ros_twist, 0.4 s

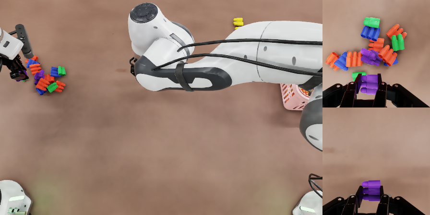R 437 49 79, 1 -1 -100, 3 -100 1, 36. L 456 536 74, 0 1 -100, -91 -41 -1, 36. Camera -2 0 892, 38 1 -93, 3 -100 0

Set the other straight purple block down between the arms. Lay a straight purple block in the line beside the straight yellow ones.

right_twist: {linear: {x: 0.000, y: -0.001, z: 0.006}, angular: {x: 0.00, y: 0.00, z: 0.00}}
right_gripper: {position: 0.000}
left_twist: {linear: {x: 0.000, y: 0.000, z: 0.007}, angular: {x: 0.01, y: 0.00, z: 0.01}}
left_gripper: {position: 0.000}
